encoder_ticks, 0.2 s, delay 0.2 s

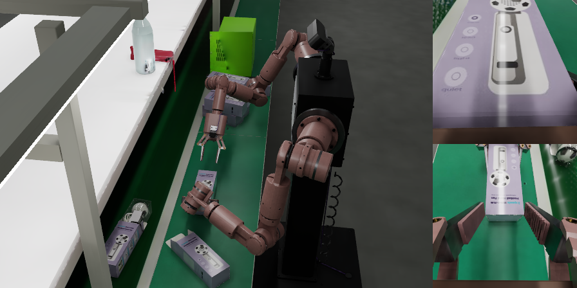R joints -64 89 80 -101 47 94 -50, 360 -31 117, 8 64 -77, 100 -3 8, 55. L joints -97 -90 106 -100 -55 73 60, 366 117 23, 0 -80 -60, -100 0 -1, 78. Camera 114 1551 1291, 11 -82 -56, -99 -14 0
1322,3058,2964,904,2579,3115,1482,55,946,1023,3258,911,1422,2874,2733,78

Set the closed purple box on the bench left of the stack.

1438,3135,2846,959,2400,3191,1571,81,946,1023,3258,919,1419,2871,2738,81
